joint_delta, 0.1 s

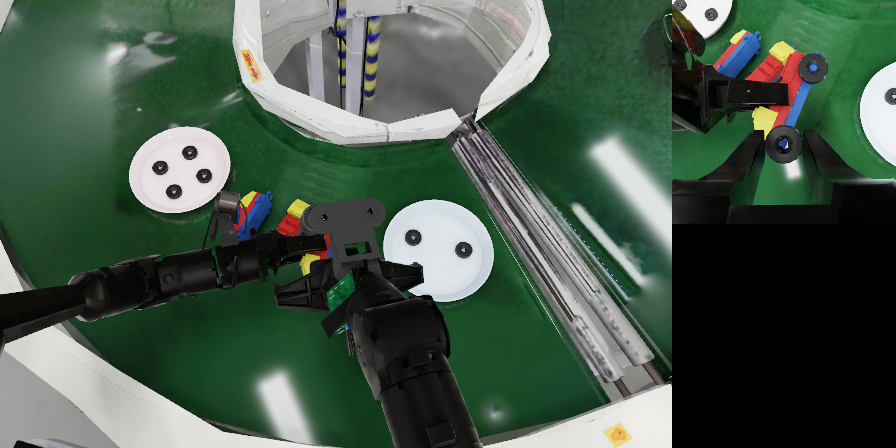R joints 31 93 -78 8 44 3, 363 -49 189, 47 38 -80, 46 -88 -15, 27. L joints -24 113 -53 48 -56 -105, 406 -17 132, 51 -85 -15, 8 22 -97, 31. Camera 168 -115 748, 41 13 -90, 27 -96 -1

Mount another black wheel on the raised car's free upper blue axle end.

R497518496509498494473 L500500500500500500469
